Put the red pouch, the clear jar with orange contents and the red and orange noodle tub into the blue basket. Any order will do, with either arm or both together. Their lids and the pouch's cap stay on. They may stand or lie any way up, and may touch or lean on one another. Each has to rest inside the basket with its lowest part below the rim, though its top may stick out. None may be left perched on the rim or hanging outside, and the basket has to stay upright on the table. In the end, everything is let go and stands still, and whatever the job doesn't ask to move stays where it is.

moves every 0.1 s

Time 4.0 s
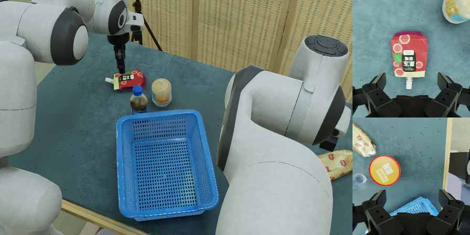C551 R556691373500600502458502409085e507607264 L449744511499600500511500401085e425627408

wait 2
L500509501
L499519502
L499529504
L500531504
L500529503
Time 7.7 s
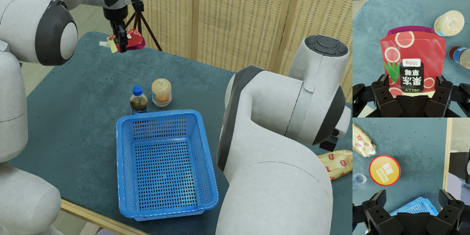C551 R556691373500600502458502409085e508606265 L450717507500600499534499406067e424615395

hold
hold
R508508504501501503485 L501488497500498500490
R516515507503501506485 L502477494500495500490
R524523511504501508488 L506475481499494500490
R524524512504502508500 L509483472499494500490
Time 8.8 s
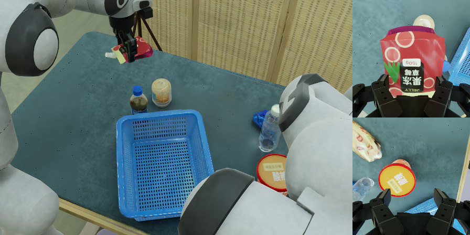C551 R574709381480597513453502412070e522600285 L458710485500600499547499412067e420606379

R521525512504502507500 L511507468500496500490
R519527511505502508500 L511508468501496500490
R518528510505502509500 L511508467501496500490
R515530509505502511500 L511508468500496500490
R513531509506502511500 L511507468500496500490
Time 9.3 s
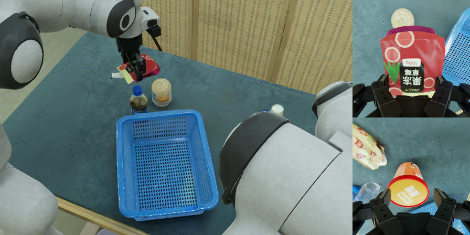C551 R583724385465591522449501414070e533600303 L464714468500600499553499415067e418602369

R507526506505502510500 L512508469500496500490
R503521503504502508500 L512508468501496500490
R500509502503500504500 L511508468501496500490
R501503501 L511507469501496500490
R501498501 L511507468500496500490
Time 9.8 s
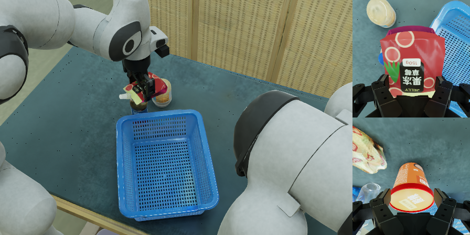C551 R584731386458587527448501415070e537602313 L470718451500600499559499419067e415600361

L512507469500496500490
L511508468500496500490
L511508468500496500490
L512508468500496500490
L513507468500496500490
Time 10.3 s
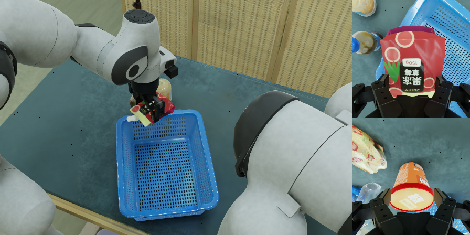C551 R584731386458587527448501415070e537602313 L476723434500600499564500423067e413599354

L513507468500496500490
L512507468500496499490
L512507468500496499490
L512508468500496499490
L512509468500496500490
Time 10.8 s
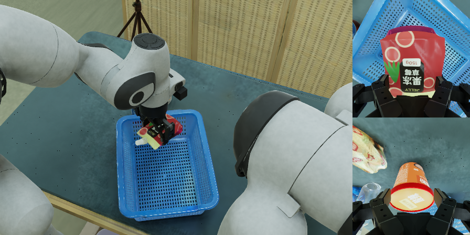C551 R584731386458587527448501415070e537602313 L482727417500600499569499428067e412599349

L512510469500495500490
L512513470500495500490
L512515471500495499490
L511519473500495499490
L510523475500495500490
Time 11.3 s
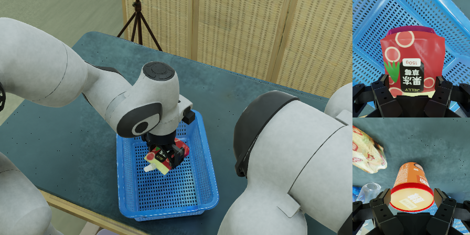C551 R584731386458587527448501415070e537602313 L487735402500600499575500434067e414599348

L509527479500497500490
L509529481
L506531487
L506533489
L504532494
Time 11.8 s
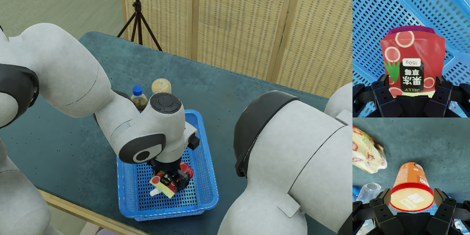C551 R584731386458587527448501415070e537602313 L490750394500600499576499435067e424601357

L503528497
L502521500
L502516501
L502514501
L501512501
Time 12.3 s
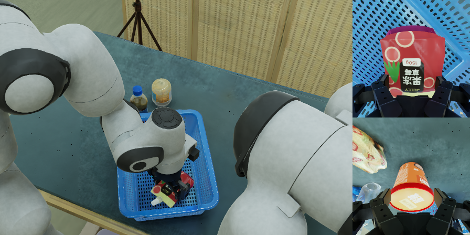C551 R584731386458587527448501415070e537602313 L490760393500600499576499435067e433605366

L502510501
L501506501
L501506501
L501506501
L501508501
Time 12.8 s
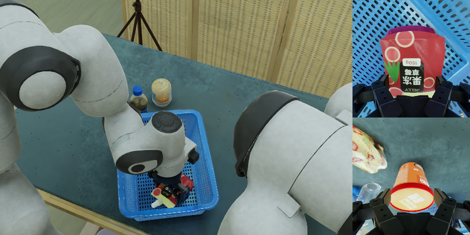C551 R584731386458587527448501415070e537602313 L490764393500600499576499435067e435606369

L502508501
L501505501
L501502501
hold
hold
